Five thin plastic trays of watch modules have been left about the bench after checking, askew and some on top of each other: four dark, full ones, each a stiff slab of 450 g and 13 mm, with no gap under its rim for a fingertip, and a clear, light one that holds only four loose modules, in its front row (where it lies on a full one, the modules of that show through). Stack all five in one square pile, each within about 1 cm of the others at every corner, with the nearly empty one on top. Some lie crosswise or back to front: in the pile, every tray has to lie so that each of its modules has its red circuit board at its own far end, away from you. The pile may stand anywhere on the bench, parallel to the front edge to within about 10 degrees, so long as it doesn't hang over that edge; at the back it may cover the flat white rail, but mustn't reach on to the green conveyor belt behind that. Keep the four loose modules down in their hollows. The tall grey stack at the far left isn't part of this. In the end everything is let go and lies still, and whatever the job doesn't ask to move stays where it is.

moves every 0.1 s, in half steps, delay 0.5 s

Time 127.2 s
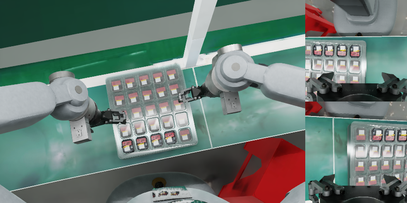C576 R532779318477597501405478479102e632691289 L469776295524597493405522479100e402633269

hold
hold
hold
hold
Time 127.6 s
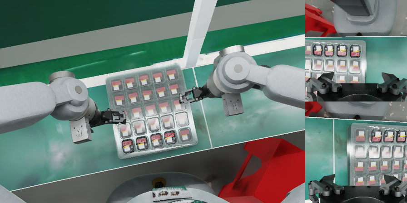C576 R532779318477597501405478479102e633690288 L469776295524597493405522479100e402633269

hold
hold
hold
hold
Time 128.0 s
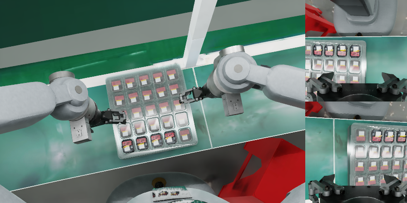C576 R532779318477597501405478479102e633690288 L469776295524597493405522479100e402633269

hold
hold
hold
hold
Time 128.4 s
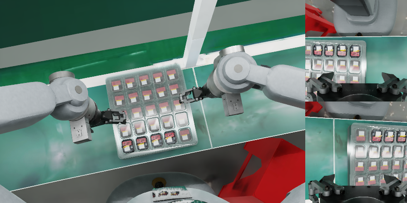C576 R532779318477597501405478479102e633690288 L469776295524597493405522479100e402633269

done
